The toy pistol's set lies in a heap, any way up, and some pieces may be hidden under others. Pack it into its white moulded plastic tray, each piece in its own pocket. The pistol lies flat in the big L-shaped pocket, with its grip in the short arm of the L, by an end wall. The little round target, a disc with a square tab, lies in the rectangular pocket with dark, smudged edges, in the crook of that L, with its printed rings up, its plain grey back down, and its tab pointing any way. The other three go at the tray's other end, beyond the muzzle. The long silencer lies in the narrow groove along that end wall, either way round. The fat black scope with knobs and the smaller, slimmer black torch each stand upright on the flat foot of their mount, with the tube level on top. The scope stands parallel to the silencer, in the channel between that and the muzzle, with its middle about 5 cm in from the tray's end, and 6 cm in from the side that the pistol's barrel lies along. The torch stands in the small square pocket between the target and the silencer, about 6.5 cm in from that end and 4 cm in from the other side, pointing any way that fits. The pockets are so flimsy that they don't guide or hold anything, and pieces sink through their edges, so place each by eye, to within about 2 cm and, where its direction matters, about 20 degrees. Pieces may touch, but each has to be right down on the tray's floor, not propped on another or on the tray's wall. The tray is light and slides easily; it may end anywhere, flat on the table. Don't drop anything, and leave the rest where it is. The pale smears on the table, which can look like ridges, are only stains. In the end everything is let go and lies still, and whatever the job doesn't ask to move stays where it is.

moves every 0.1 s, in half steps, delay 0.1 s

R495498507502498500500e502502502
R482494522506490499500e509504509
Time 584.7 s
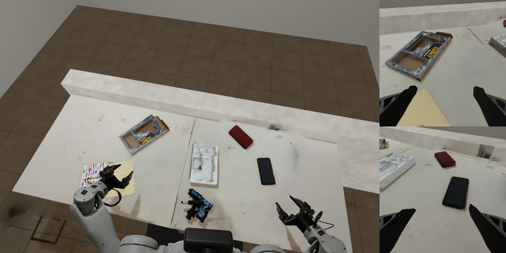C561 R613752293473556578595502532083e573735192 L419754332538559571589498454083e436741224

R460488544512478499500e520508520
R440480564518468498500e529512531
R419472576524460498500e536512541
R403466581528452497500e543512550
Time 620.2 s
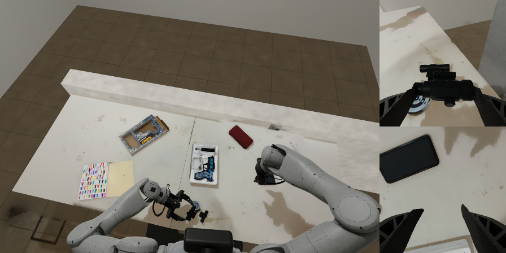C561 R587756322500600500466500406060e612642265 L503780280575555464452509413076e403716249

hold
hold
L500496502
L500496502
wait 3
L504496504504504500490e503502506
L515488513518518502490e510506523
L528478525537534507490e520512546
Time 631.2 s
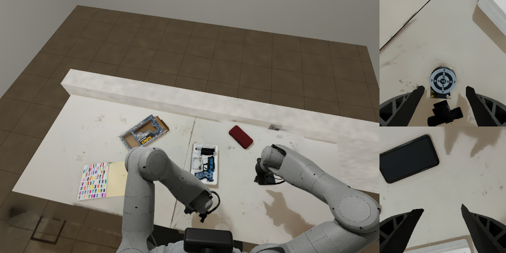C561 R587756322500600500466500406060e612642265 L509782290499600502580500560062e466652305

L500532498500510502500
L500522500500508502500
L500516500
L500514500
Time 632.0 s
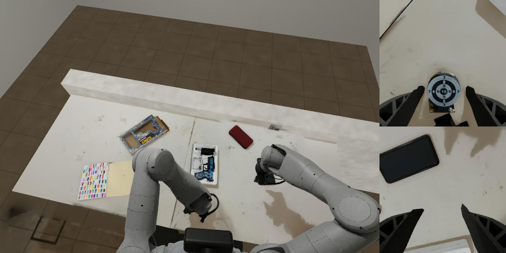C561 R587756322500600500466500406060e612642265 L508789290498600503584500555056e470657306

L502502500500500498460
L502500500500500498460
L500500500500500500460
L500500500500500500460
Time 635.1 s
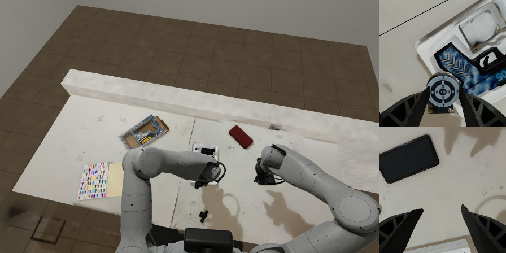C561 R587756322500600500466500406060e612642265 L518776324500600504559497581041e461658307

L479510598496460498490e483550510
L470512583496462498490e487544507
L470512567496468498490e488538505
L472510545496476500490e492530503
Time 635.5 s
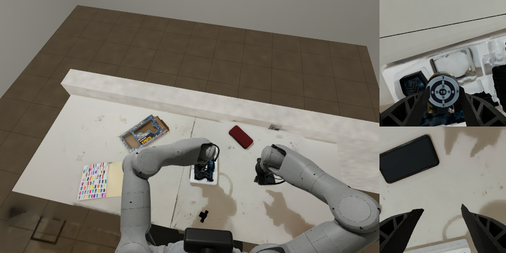C561 R587756322500600500466500406060e612642265 L514778342500600502535498593041e458666308

L483508528498486500490e496518500
L493504511498494500490e498508500
L498502504
hold
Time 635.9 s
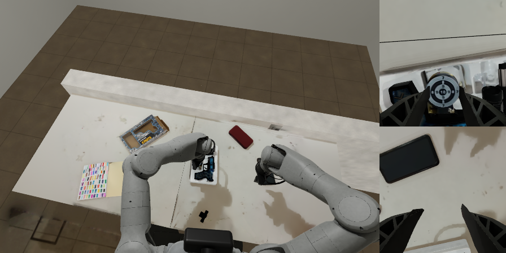C561 R587756322500600500466500406060e612642265 L511779347500600500527500596041e457670309

hold
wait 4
L500512500502500498490
L500524500502500496490
L498532498500502496490
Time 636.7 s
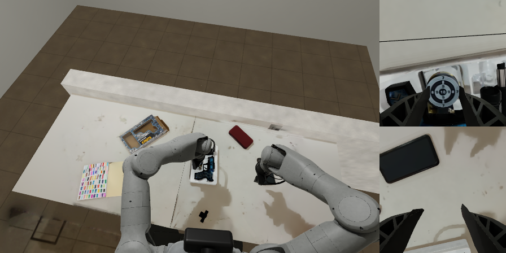C561 R587756322500600500466500406060e612642265 L511780347501600501527499596041e457671309

L498532498498502496490
L496524500
L498518500
L500512500
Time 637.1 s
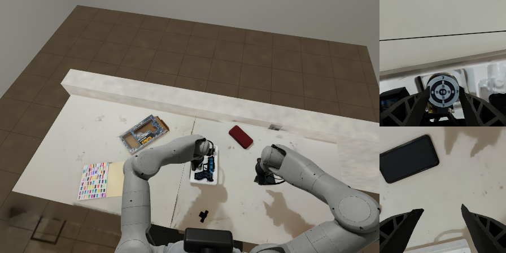C561 R587756322500600500466500406060e612642265 L511785347503600500528500596041e456675309

L500508500
L498504500502500500514
L498502502502500500507
L498502498500500500505
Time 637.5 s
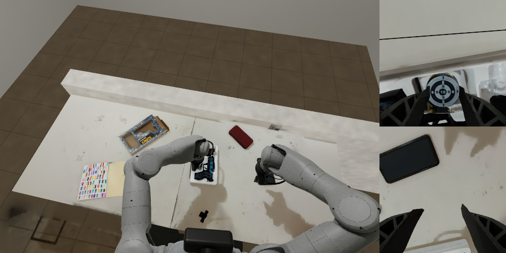C561 R587756322500600500466500406060e612642265 L511786347504600500528499596045e457675309

hold
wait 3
L498496500
L500490500
L500480500
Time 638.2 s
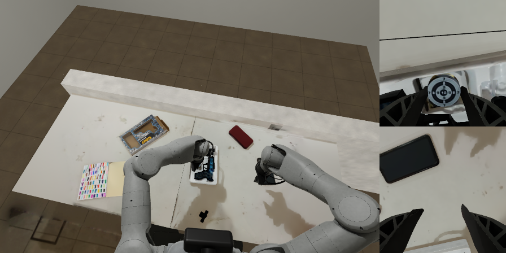C561 R587756322500600500466500406060e612642265 L511786347504600500528499596048e456675309

L500472500
L502466502
L502466502
L502466502
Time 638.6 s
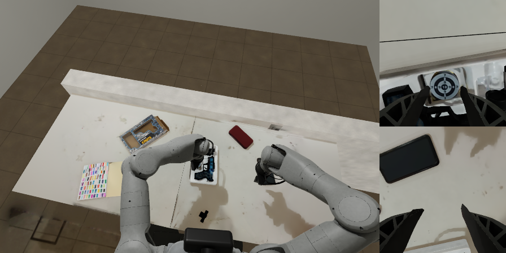C561 R587756322500600500466500406060e612642265 L511782347503600500528499596048e455672309

L502466502
L502466502
L502466502
L502466502500498500513
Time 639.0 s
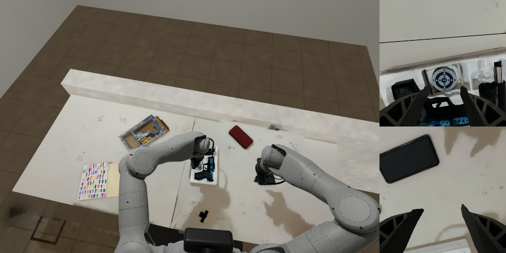C561 R587756322500600500466500406060e612642265 L511776347503600500528499596048e454668308

L502466502500498500513
L502480502500500500508
L502492502
hold
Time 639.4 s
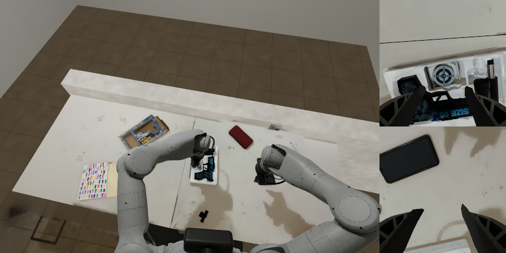C561 R587756322500600500466500406060e611641265 L511771347503600500527499596060e453665308

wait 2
R486506497500490496500e491498511
R445522487497462490500e470500541
R384548467491426487500e439506576
R325572434487398489500e411522605
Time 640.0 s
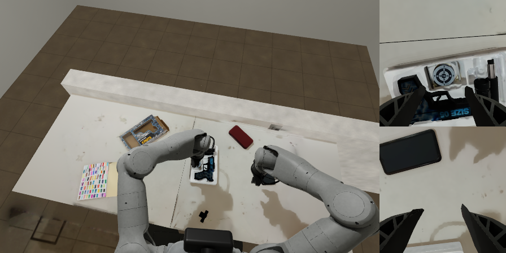C561 R580759321505600500484501401060e607642270 L511771347503600500527499596060e453665308

R283584390484380498500e392542613
R266582343481376508500e383560605
R278566316480386518500e385570585
R321542322480408524500e405566559
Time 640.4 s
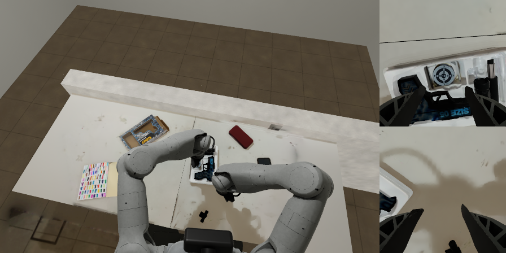C561 R538774299507600497562493422060e587649290 L511771347503600500527499596060e453665308

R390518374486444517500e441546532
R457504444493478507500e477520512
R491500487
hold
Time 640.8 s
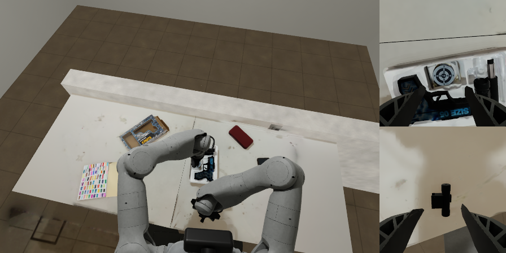C561 R519777279500600490585495448060e575657297 L511771347503600500527499596060e453665308

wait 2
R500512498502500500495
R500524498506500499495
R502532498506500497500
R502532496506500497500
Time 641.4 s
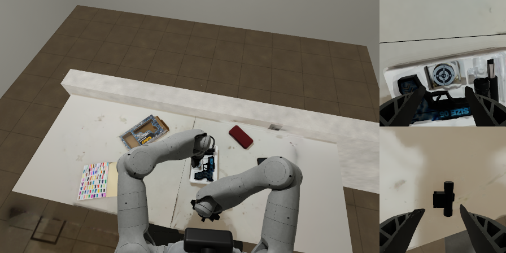C561 R519780279500600493585496448056e574659298 L511771347503600500527499596060e453665308

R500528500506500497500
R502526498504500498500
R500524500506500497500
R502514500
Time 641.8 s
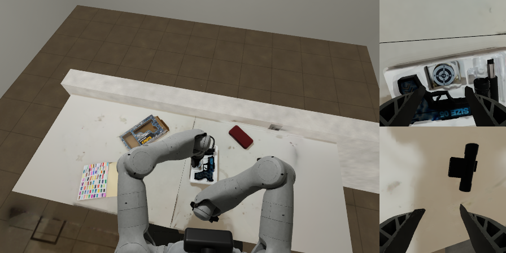C561 R519786278502600496585497448056e571664299 L511771347503600500527499596060e453665308

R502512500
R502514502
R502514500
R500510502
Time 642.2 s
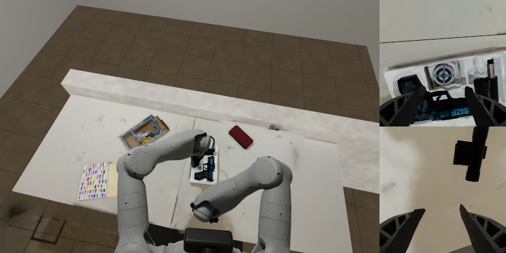C561 R519788278502600497586497448056e569666300 L511771347503600500527499596060e453665308

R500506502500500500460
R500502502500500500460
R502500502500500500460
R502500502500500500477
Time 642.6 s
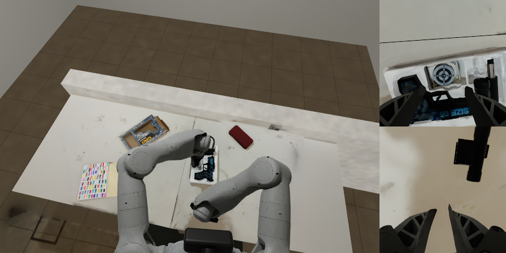C561 R519789278502600497586496448016e569666300 L511771347503600500527499596060e453665308

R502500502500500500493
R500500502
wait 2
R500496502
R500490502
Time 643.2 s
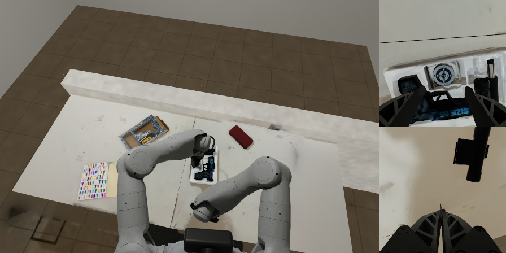C561 R519789278502600497586496448000e569666300 L511771347503600500527499596060e453665308

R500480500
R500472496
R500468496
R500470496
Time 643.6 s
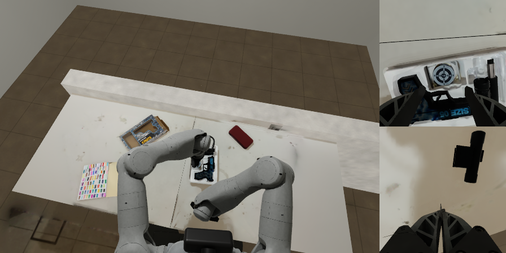C561 R519785279502600497585497448000e570663299 L511771347503600500527499596060e453665308

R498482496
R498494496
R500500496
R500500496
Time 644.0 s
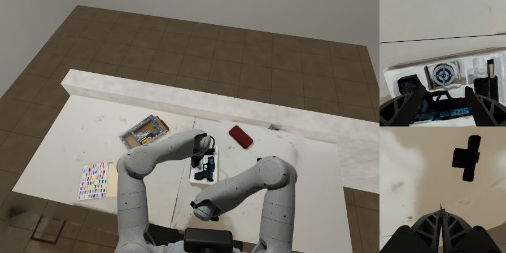C561 R519782279502600497586497448000e572661299 L511771347503600500527499596060e453665308

R500500496
R500500496
hold
R510498503500502500540
R519496510500504500540
R526494518500506502540
R526494520500506502531
R524496518500504502517
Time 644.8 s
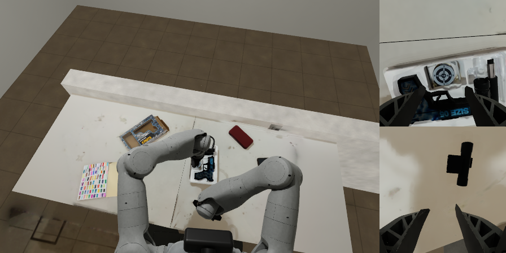C561 R522781280501600496584497446048e575659298 L511771347503600500527499596060e453665308

R522496518502504502507
R524496516
R521496514500504502500
R519496514
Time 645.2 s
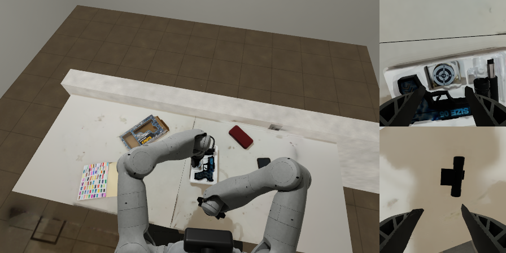C561 R527781283500600496583498444060e580657296 L511771347503600500527499596060e453665308

R518496516500504500500
R515496515
R513498513502504500500
R513498513
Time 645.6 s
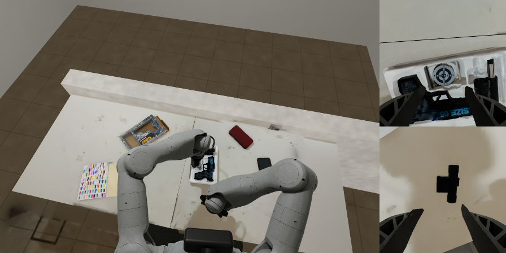C561 R530780285500600496582498442060e583656294 L511771347503600500527499596060e453665308

R513498511500502502500
R511498509
R511498509502502500500
R509498509502504500500
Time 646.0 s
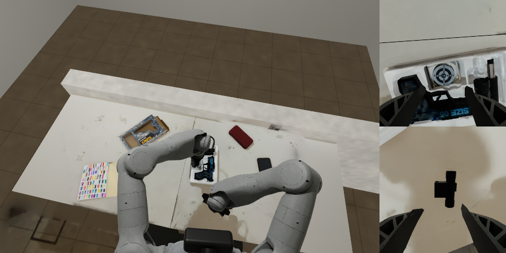C561 R532780286499600496581498441060e586655293 L511771347503600500527499596060e453665308

R509498509
R509498509
R509498509
R509498509
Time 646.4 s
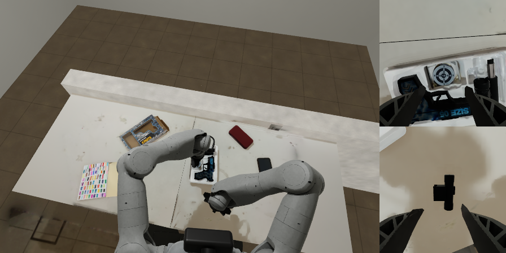C561 R533779287498600496580499440060e587654292 L511771347503600500527499596060e453665308

R509498509500502502500
R509500509
R511500511
R509498511502502500500
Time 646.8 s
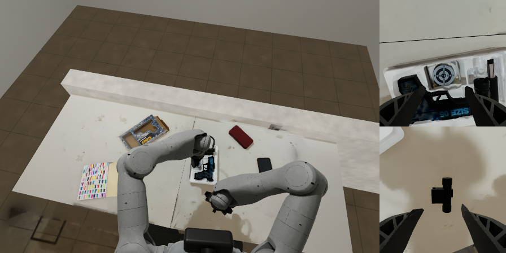C561 R534779288498600495580499440060e589654291 L511771347503600500527499596060e453665308

R509498511
R509498509
R505500508
R503500506
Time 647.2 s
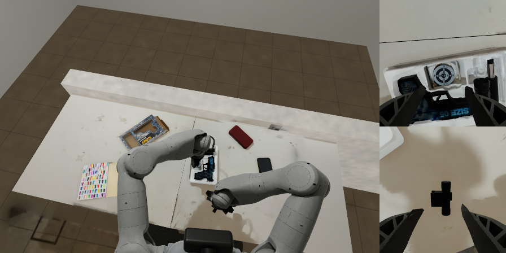C561 R536779289498600496579499439060e590653291 L511771347503600500527499596060e453665308

R502500504
R502500504
R502500504
hold
R500512504502502498494
R500524504502500496494
R500532498
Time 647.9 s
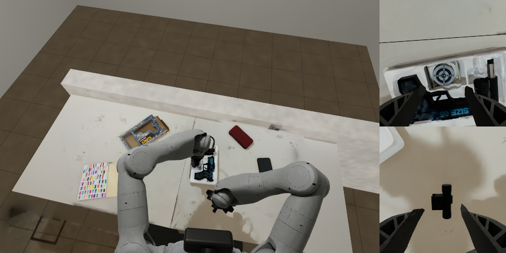C561 R536780290499600497579499439057e589654291 L511771347503600500527499596060e453665308

R500530498502498496500
R502528498
R500526498502498496500
R502520500e475506510
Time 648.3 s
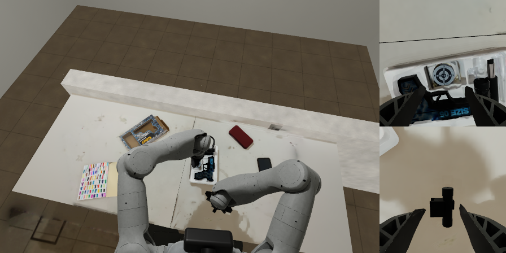C561 R536785290501600498580498439055e586657294 L511771347503600500527499596060e453665308

R498516498e477502508
R500514500
R500512498
R500510496
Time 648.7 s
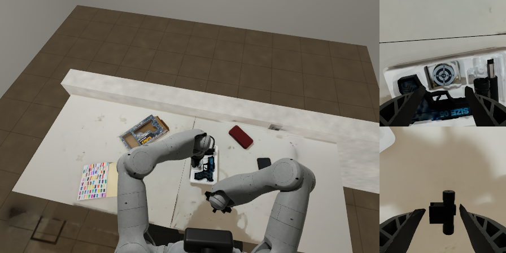C561 R536788290502600498580497440055e582659295 L511771347503600500527499596060e453665308

R500506498500498500460
R498504498500498500460
R498502498500500500460
R498502498500500500464
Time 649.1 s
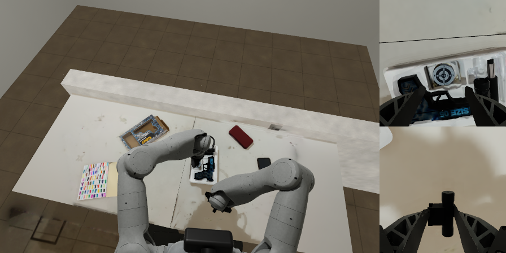C561 R536789290502600498580497440037e582659296 L511771347503600500527499596060e453665308

R498502498500500500464
R498502498500500500464
R498496498
R500492498
R500480498
R500472498
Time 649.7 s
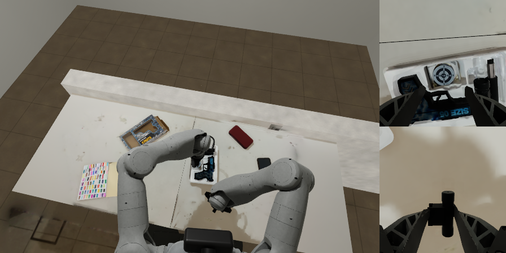C561 R537788290503600499580497440037e582658295 L511771347503600500527499596060e453665308

R498468498
R498470498
R498482498
R498494498
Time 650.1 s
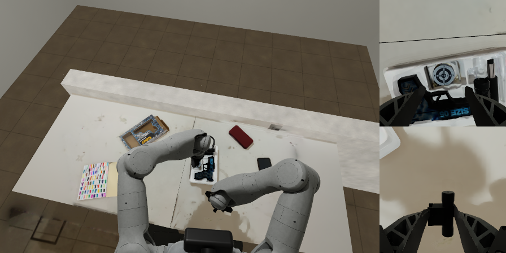C561 R537783290503600499580497440037e584654294 L511771347503600500527499596060e453665308

hold
hold
hold
R494494505497512508490 L499492492504496498522
R489488513496526516490 L501484484506492495522
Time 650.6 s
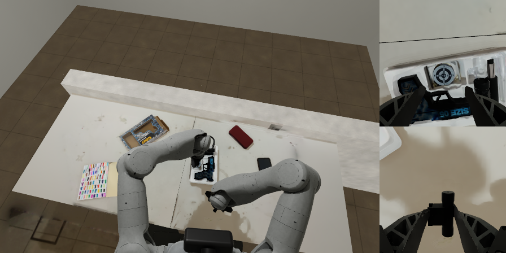C561 R536782290501600498579498439037e585654293 L511771347503600501527499596064e453665308

R490486521496532518490 L500478480503490494513
R488488523494530519490 L498478482505490493500
R488488523494530519490 L498478482506490495500
R490488523492532517490 L500478480504492496500
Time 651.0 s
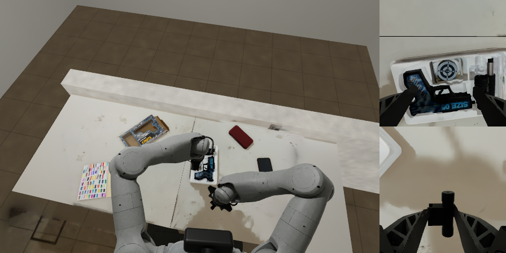C561 R534780293488599494565504424037e595656289 L511767344507600505520494598081e447663306

R490488519490532517490 L500478482505492493500
R488488521490530517490 L498480482505490493500
R488488521490530517490 L498480480503490494500e481476490
R490488521488530517490 L500480482503490494500e485472489
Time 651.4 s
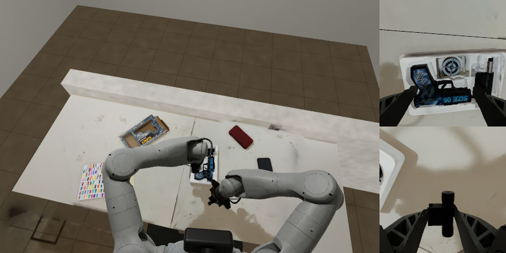C561 R531777297474596491546504411037e603659284 L511763340510599509513490599081e441662305

R490488519486528517490 L495478484506492497500
R490490521485528515490 L496478482506492495500
R490490521485528515490 L500478480505492493500
R492488521483528516490 L498480480503490494500e485474487
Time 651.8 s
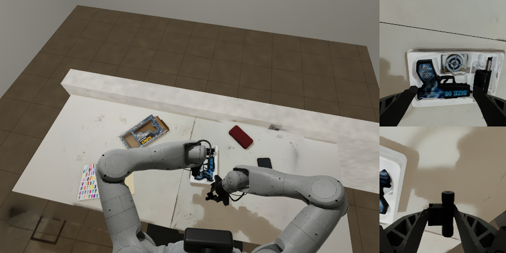C561 R529774300461591488526499404037e608662280 L511758337513598513506486599081e437658303

R492488521481528514490 L500482478503490494500e493466487
R490488521481528514490 L495478486506492497500
R490490521481526514490 L496478482506492495500
R492490521481526514490 L498480482505490493500
